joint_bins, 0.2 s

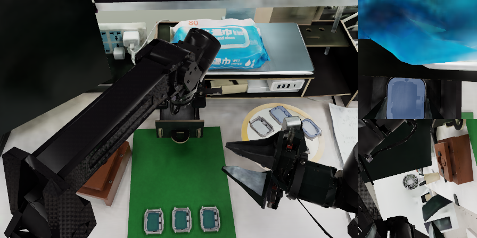R joints 17 81 26 47 -47 96, 300 -74 185, 42 90 -10, -23 0 -97, 48. L joints -36 149 147 -61 -19 -30, 517 -3 77, 50 0 -86, -2 -100 0, 36. Camera 72 19 604, 59 -3 -80, -5 -100 0

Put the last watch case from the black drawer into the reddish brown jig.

139 132 131 130 139 130 138 126 128 145 113 125 127 74
